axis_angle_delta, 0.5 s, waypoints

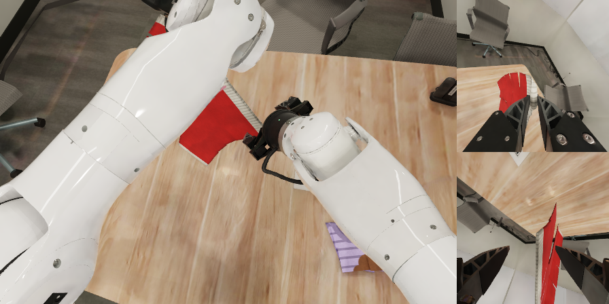R 496 -39 443, 58 41 -70, -76 59 -29, 82. L 535 127 632, 64 44 -63, 77 -37 52, 11. Camera 90 -53 1054, 45 10 -89, 21 -98 0

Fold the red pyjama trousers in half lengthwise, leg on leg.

right position: 0.6 0.3 -0.5; rotation: 0.76 -0.46 -0.46 0.2; gripper: 7.9
left position: 0.0 0.0 -0.1; gripper: 0.0
